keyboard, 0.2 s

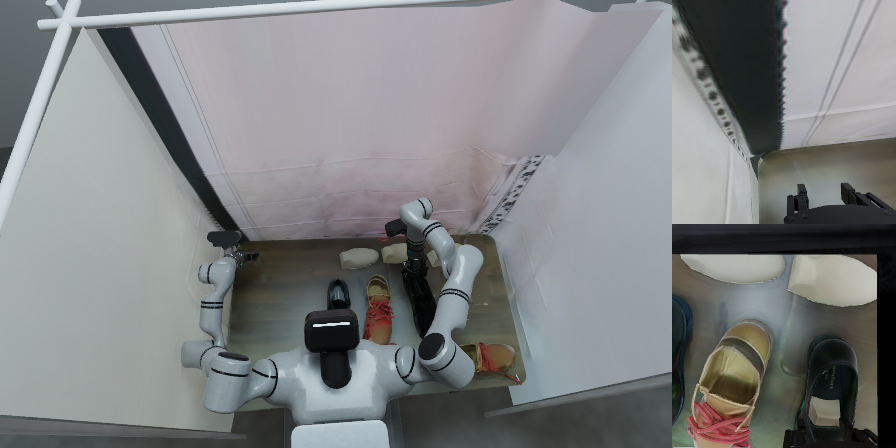R 241 1313 481, 9 95 -29, 94 2 34, 40. L -336 1308 585, 4 83 55, 100 -1 -7, 42. Camera 1459, -2 88 47, 100 2 0

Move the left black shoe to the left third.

R> a3 f3 w4 e1 L> x1
